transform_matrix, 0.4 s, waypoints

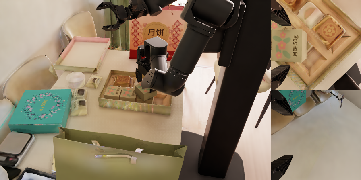R 530 -175 406, 82 58 1, 44 -63 65, 105. L 240 -20 97, 0 0 -100, -71 70 0, 103. Camera 81 1059 966, 15 -76 -63, -98 -19 0
right matrix: -0.377 0.439 0.816 0.530 0.524 -0.625 0.579 -0.175 0.764 0.645 0.006 0.406; gripper: 0.105
left matrix: -0.703 -0.711 0.004 0.240 -0.711 0.703 -0.002 -0.020 -0.001 -0.005 -1.000 0.097; gripper: 0.103

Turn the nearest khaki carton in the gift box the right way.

right matrix: -0.378 0.440 0.815 0.530 0.523 -0.625 0.580 -0.175 0.764 0.645 0.006 0.406
left matrix: -0.699 -0.716 0.000 0.239 -0.716 0.699 -0.003 -0.019 0.002 -0.002 -1.000 0.088; gripper: 0.102
